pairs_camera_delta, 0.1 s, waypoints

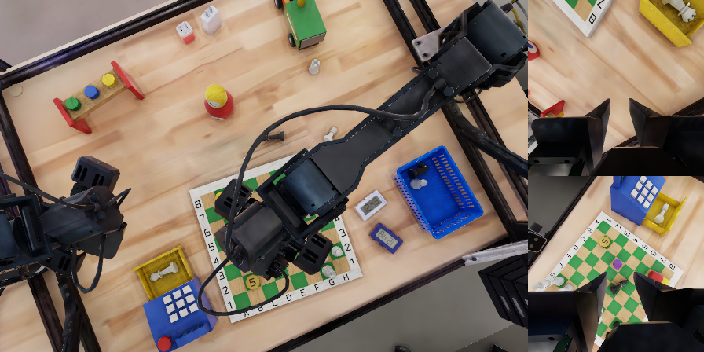R -2 109 588, -23 45 86, -84 -54 7, 38. L -287 54 598, 4 -12 99, -43 89 12, 27. Camera 704, 0 -11 -99

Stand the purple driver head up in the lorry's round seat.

R: rotation rx=-0.4 ry=+0.2 rz=+0.4 grip=+1 | L: position x=+1 y=+5 z=+1 rotation rx=+0.4 ry=-0.4 rz=+3.6 grip=-1
